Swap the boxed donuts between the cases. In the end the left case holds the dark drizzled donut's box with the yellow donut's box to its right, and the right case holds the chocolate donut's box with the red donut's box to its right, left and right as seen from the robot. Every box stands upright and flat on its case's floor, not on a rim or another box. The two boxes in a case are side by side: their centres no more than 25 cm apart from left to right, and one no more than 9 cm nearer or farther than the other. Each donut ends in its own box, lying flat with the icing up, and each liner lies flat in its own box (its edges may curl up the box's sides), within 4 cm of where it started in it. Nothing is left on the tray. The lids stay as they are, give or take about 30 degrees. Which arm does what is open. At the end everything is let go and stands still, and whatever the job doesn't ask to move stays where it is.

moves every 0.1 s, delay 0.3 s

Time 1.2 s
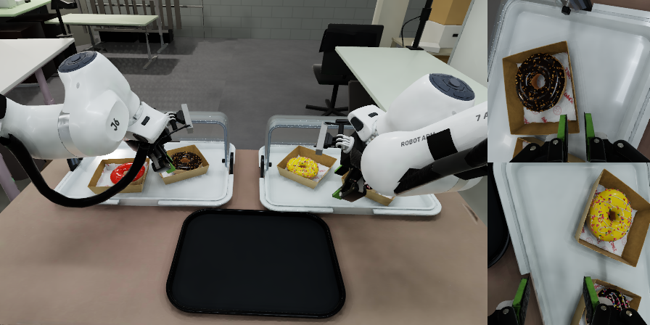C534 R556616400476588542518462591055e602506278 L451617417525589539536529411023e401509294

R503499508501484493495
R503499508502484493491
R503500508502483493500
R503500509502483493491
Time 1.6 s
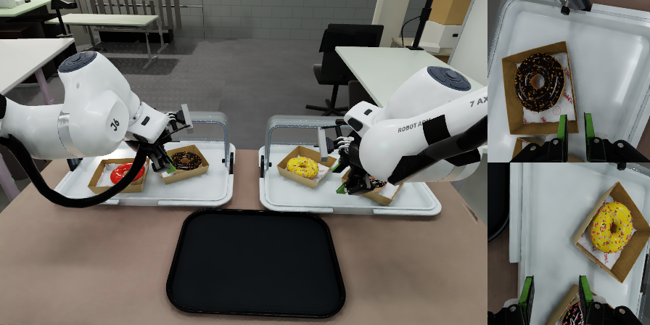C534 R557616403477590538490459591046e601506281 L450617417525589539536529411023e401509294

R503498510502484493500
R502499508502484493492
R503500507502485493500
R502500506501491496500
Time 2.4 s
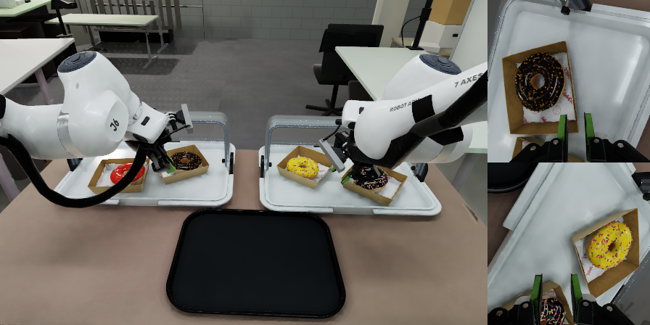C534 R559616408479592533446461574031e599507285 L450617416525589539536529411023e401509294

R501500505502488495500
R502500504501493497500
R501499502
hold
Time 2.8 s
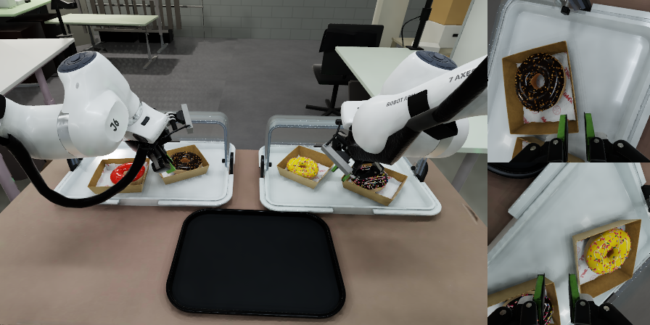C534 R560616410480593532431464563026e598507287 L450617416525589539536529411023e401509294

hold
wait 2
R495508504500500500490 L498511505503500502500
R489516508500500500490 L496523509507500503500
R484519514500500500492 L496531511505499502500
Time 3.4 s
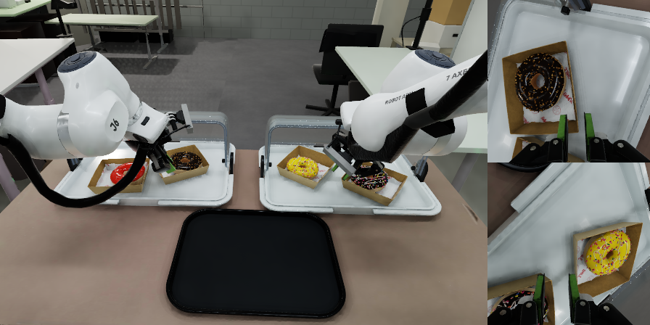C534 R560616411480593532431464562025e595508289 L450617417525589539536529411023e402509296

R483515517 L498528510
R486508514 L499515509
R488508511 L498511507
R492510507 L500506503501501500488
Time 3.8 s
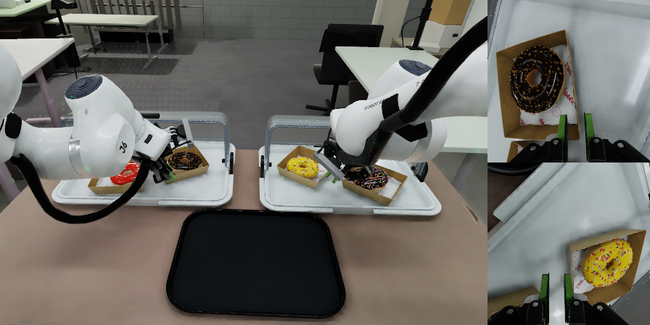C534 R555622415480593532431464563016e590509294 L449627420522587544536535413023e406511300

R495512506 L501503502501501500488
R498512504 L501500501500500500484
R498509503 L500501501499500500494
R498504502500500500495 L500501501499500500490
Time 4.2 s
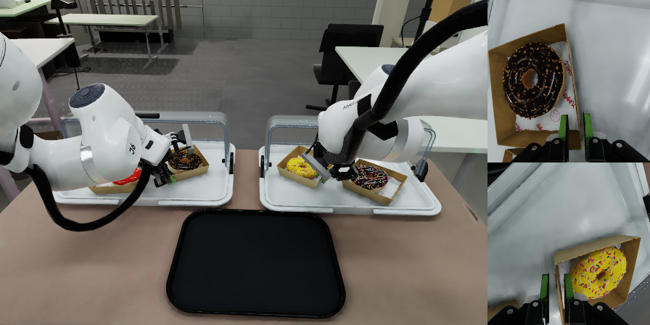C534 R551626418480593531431464563016e585511298 L448630421522587545535536413011e408512303

R500502502500500500495 L500501501500500500495
R500501501501500500490
R500501501500500500494
R500501500500500500490 L501494497498500499497
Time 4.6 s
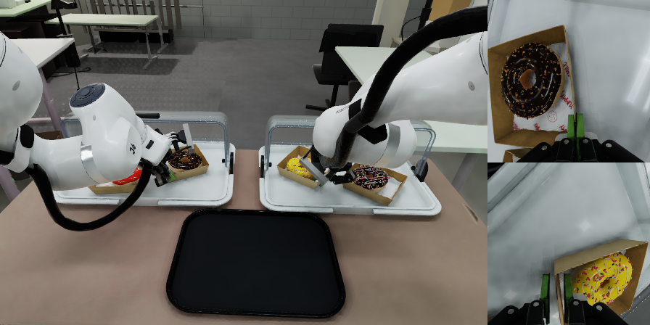C534 R551629419480593531431464563011e583512300 L448630421522587544535535413003e408512303

R501501500500500500495 L501487494496500498497
L501476489495500498497
R500501500 L501472487496500499497
R498501494500500499500 L503474486
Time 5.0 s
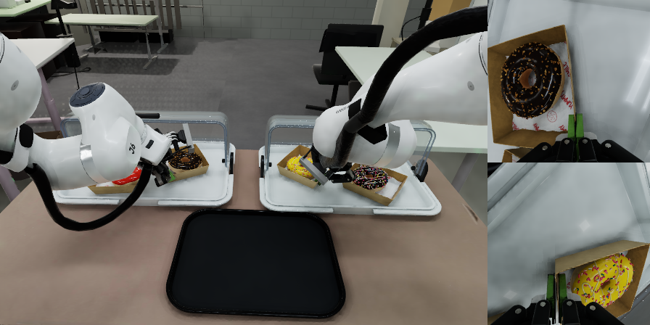C534 R551629419480593531431464563003e583512300 L449628420523588542536533413003e406511300

R496501487499500498500 L504476487
R494500477498500497497 L502487492
R494500473497500497497 L500496497
R496499476497500497497 L499503501
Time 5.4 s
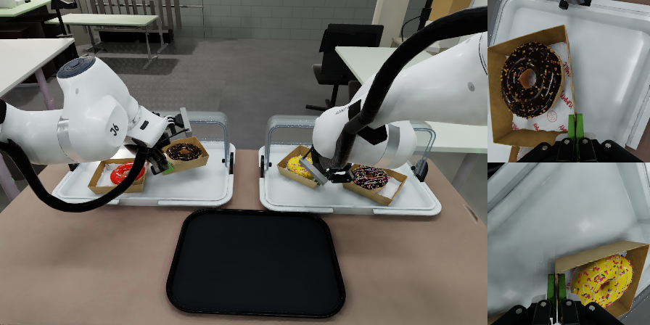C534 R550629417481593531430465563003e584512299 L450616415524589540536530412003e401509294

R497499482498500497497 L500501502
R500500491496499501514
R500502497495498504508
R501502502491496508507
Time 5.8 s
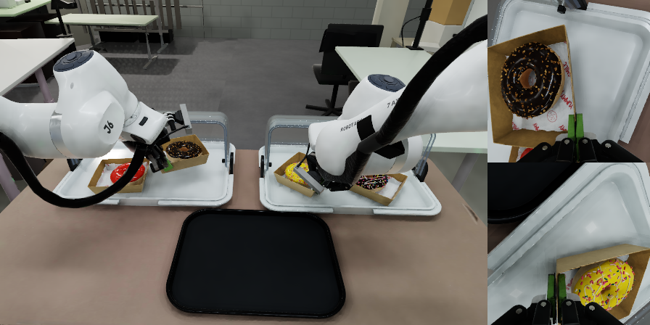C534 R547628408485595528429470564003e587510295 L450616414524589539536529412003e399508291

R499503503489496510500
R498503503489495510500
R499502503491496508500
R498502501495498504489
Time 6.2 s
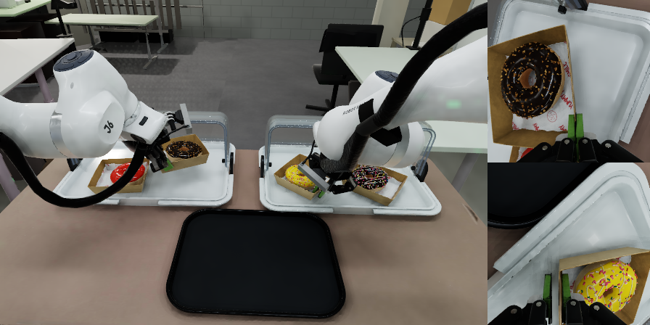C534 R547630407475596515429471565011e586511296 L450615414524589539536529412003e399508291

R499501501499499502489
R499501499500500500492
R500502499
R502495497
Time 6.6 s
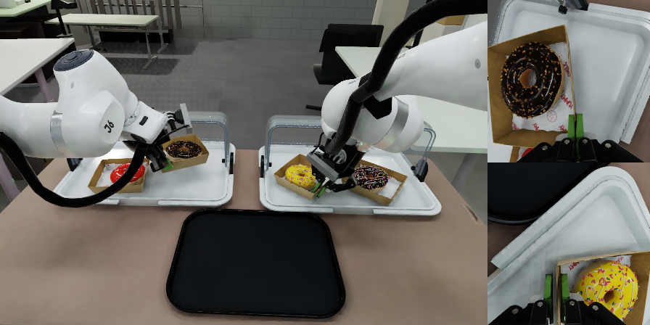C534 R547630408467594507429471564004e585512300 L450615414524589539536529412003e399508292

R503488496
R505480495
R506480495
R506484495
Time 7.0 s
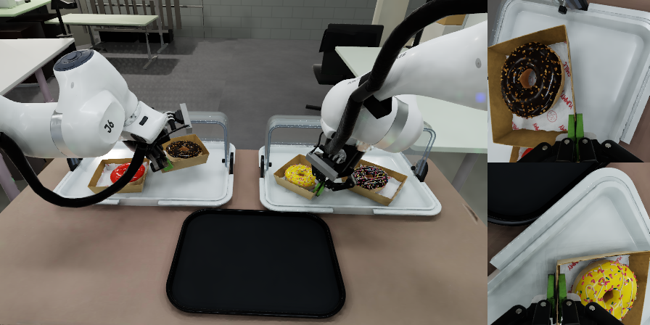C534 R547628407467594506429471564003e586511299 L450615414524589539536529412003e399508292

R503492497
R503493498
R504493498
R504490497
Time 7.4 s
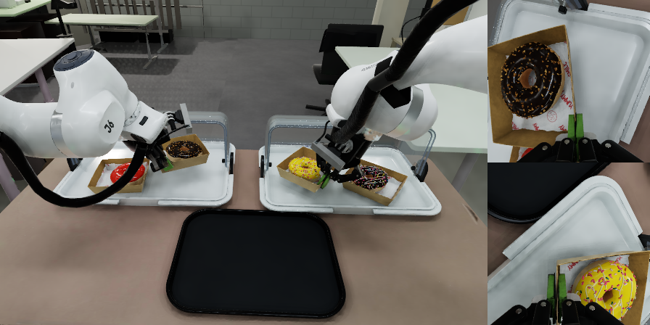C534 R549621406467594506429471564003e590510295 L450615414524589539536529412003e399508292

R503491497
R502494498
R503494498
R503493498
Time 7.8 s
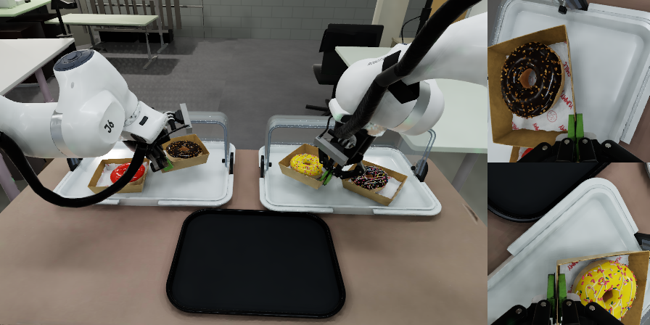C534 R549618405467594506429471564003e591509293 L450615414524589539536529412003e399508292

R503495498
R502498499
hold
hold
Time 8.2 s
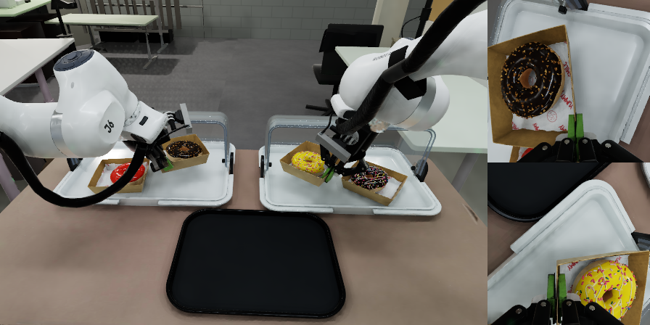C534 R550616405467594506429471564003e593509292 L450615414524589539536529412003e399508292

hold
R492500493500502500497 L490500496499502499497
R482500485500505500497 L480500493499504499497
R474500478501507500497 L470499489500505500497
R474500478501507499497 L470499487500505500497
R474500479500507500497 L470500487500505500497
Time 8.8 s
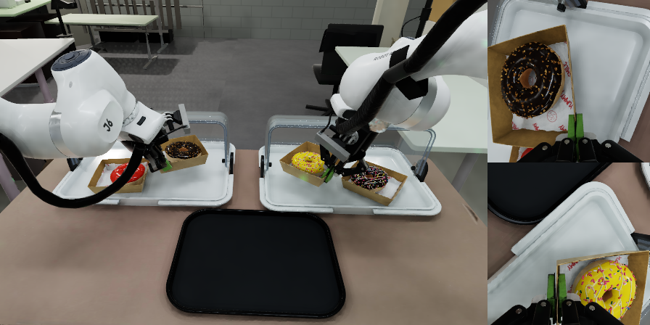C534 R547616402467594507431471567003e594508290 L446616414526589538534528410003e397508290

R473500480500508500497 L470499489500505499497
R472501481501508500497 L470499488500505499497
R471501482501508499497 L470500488500506500497
R469500485500508500497 L470500488500506500497
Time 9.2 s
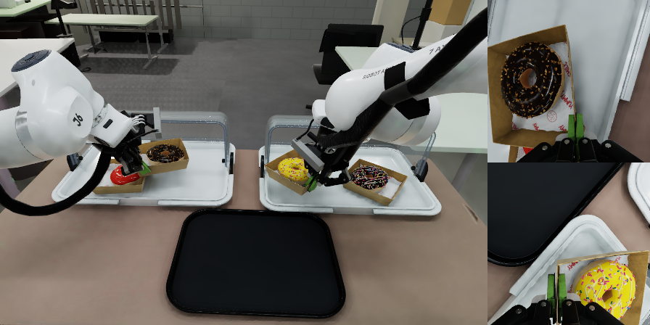C534 R535615393468594510439471574003e595507286 L433615409528589536527529408003e391507285

R469500488500508500497 L470500488500505500497
R468500491501508500497 L470500487500505499497
R467501493501509499497 L470500487500505500497
R465501496500509499497 L470500488500506500497
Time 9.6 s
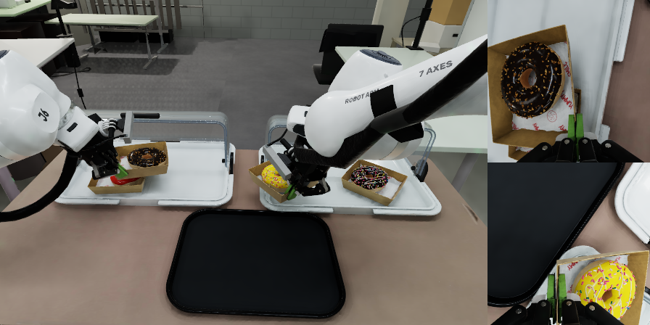C534 R522615386469594514449471581003e594507284 L420615405531589534519529406003e385507280

R466501499500509499497 L470500488500506500497
R466500502500509500497 L470500488499505499497
R466500502501508500497 L470500488500505500497
R465500504500508500497 L470500488500506500497
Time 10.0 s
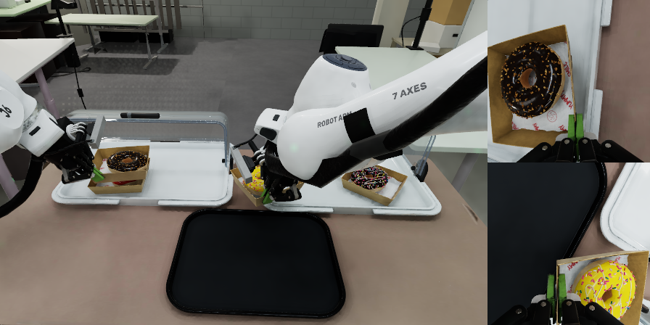C534 R507616384472594518460471587003e589508285 L407615401534589531512529405003e380507275

R465501504500509499497 L470501488500506500497
R465501505500509499497 L470500488499505500497
R465500504500509499497 L471499489499505500497
R465500504500508500497 L474500489500505500497
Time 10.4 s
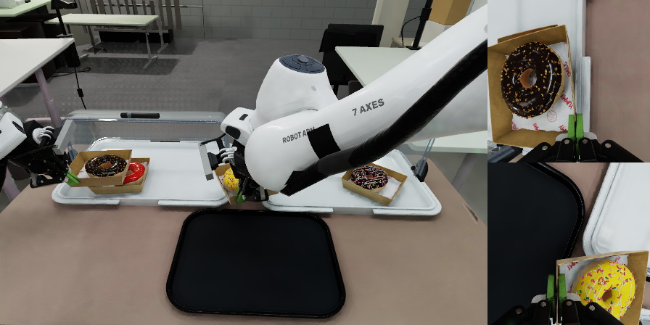C534 R493616385474594522471471591003e581510289 L394616396536589528504529404003e376508271

R465500504500508500497 L476500490500505499497
R466500505500508500497 L488501494
R466500506500508499497 L497500498
R466500509500508499497 L503501500
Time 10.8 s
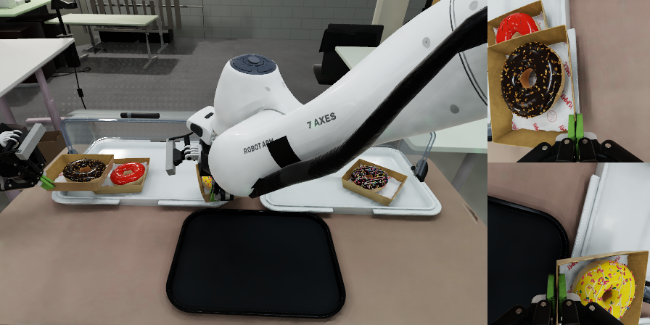C534 R476616386477594525484471594003e571514295 L382615392538589526497529404003e374509269

R466500511500508499497
R468500516501508499497
R470500519501507499497
R474501525500505500497
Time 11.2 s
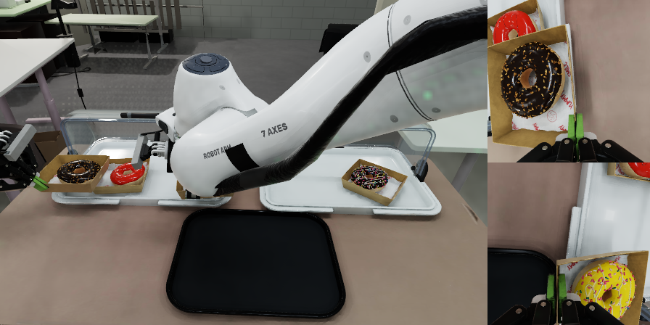C534 R464616389481594527494471596003e562520299 L382615392539589525496529404003e373509268

R478500529500504500497
R484501533
R487502532
R491511527
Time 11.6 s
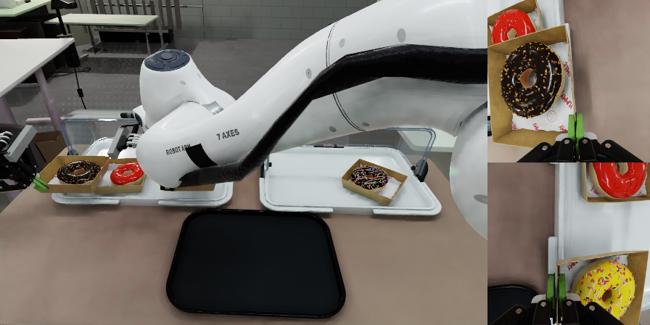C534 R453616399483594530502470596003e553528305 L382615392539589525497528404003e373509268

R494517520
R495515510
R496511504
R498511501
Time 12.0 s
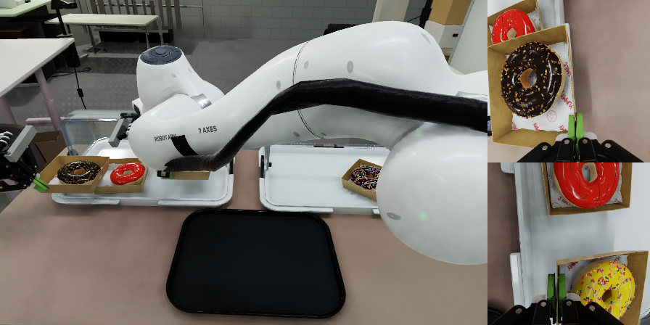C534 R450620410484594530503471596003e548537311 L382615392539589525497528404003e373509268

R499514501
R499513502
R499507501
R499506499
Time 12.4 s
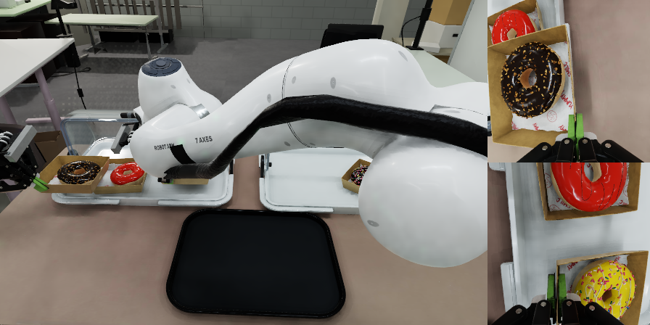C534 R449625411484594530503470596003e546541313 L382615392539589525497529404003e373509268

R499507499
R499509500
R499508500
R499505500
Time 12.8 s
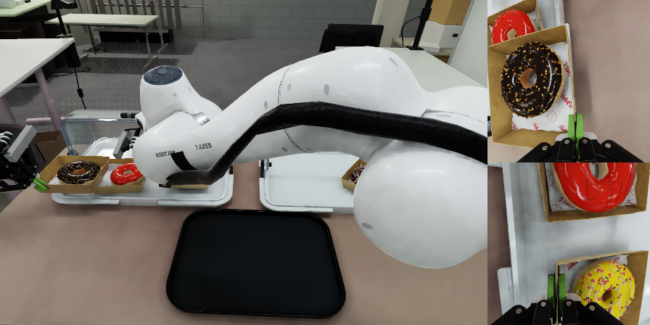C534 R449628411484594529503471596003e546542314 L382615392539589525497529404003e373509268

R500504500499500500520
R500504500499500500520
R500503500499500500518
R499500500500499500509
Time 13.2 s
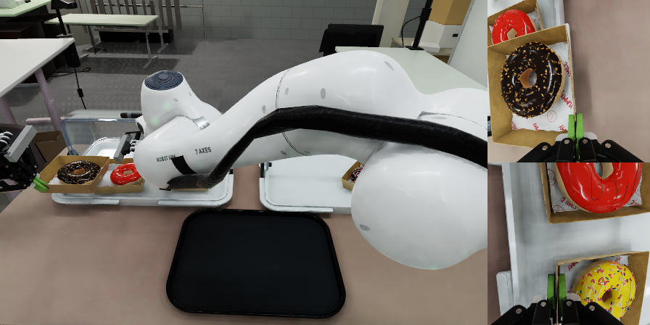C534 R449629412484594530503470596005e545542314 L382615392539589525497529404003e373509268

hold
hold
hold
R500490496 L511500500
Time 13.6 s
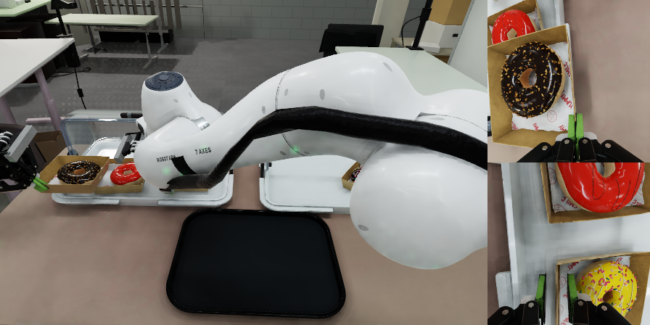C534 R449630412484594529502471596023e545542314 L382615392539589525497529404003e373509268

R499479493 L522500499
R503469489 L532500499
R507469488500499500500 L533500499
R520480489500496502500 L534500499
R529489490499494502500 L534500499
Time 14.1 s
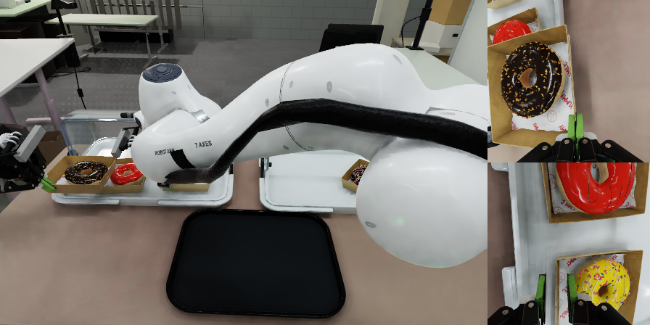C534 R449622409483594529502471596023e548538312 L390615391539589525496528404003e373509267

R536498492499493503500 L534500499
R534500493499492503500 L534500499
R533502493499492503500 L534500499
R534501494499493503500 L534500499
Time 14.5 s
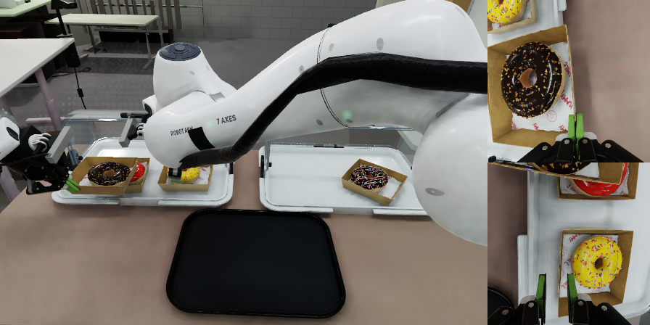C534 R460616406480594527495471596023e556528308 L404615391539589525496528404003e374509267

R533500494499494503500 L534500499
R534500494499494503500 L534501499
R534501495499494503500 L534502500
R534500496500494503500 L534501500
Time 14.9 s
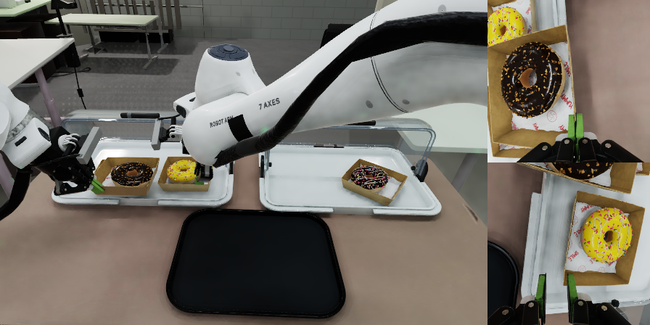C534 R474616404474594523486472595023e566520305 L419615390539589525496529404003e376509268

R534501496500494503500 L534501500
R534500496499495502500 L534501500
R534500497499496502500 L534501501
R533500498500496502500 L534501501
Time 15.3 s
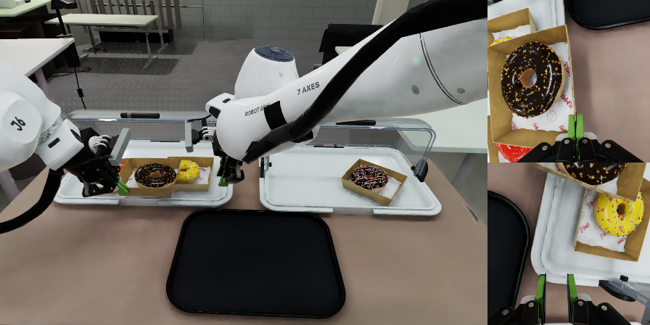C534 R488616402469593520479472594023e575515301 L433615389539589525496529404003e379508271

R534501498500496502500 L534501500
R534500499500496502500 L534501500
R533499499499496502500 L534501500
R533500498499496502500 L534501501
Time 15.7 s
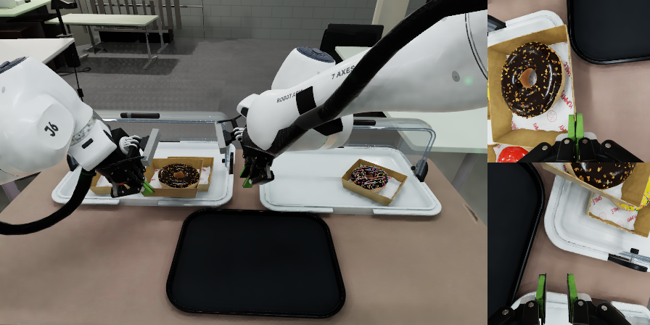C534 R503616402466592518474472592023e581512297 L448615388539589525496529404003e383507275

R534500499500496502500 L535502500
R535500498500496502500 L535502500
R534500498499496501500 L535501500
R534500499499496501500 L534501501
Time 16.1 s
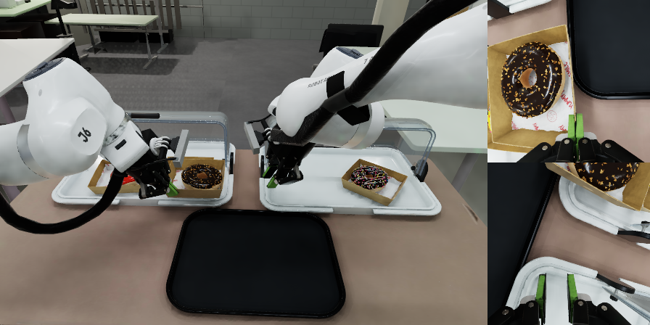C534 R519616402462591515468472591023e587510293 L464615388539589525496529404003e390507280

R534500499500496502500 L534501500
R534500498500496502500 L534502500
R534500498500496502500 L534502500
R533500499499496502500 L535502501
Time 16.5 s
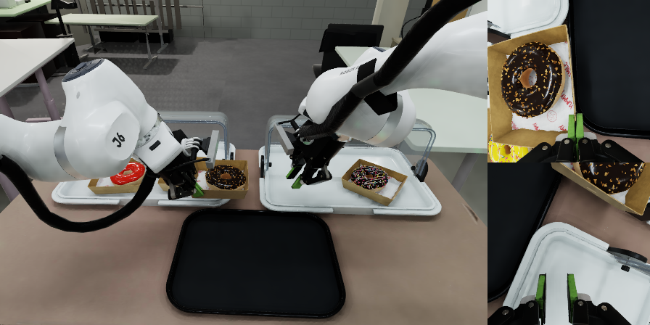C534 R532616401460591512464472589023e590508291 L477615387539589525496529404003e396507283

R534500499499496502500 L535502500
R534499499500496502500 L535502500
R533499500500496502500 L534502500
R534501499500497501500 L534502501
